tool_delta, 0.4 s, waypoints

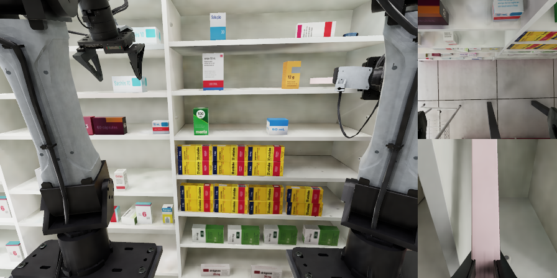R 434 0 611, 20 2 98, 0 -100 2, 14. L -224 -22 541, 3 90 44, 100 -1 -5, 98. Camera 173, 0 26 96, 100 2 0

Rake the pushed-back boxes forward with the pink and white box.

R494494505497497501496 L500500500500500500501
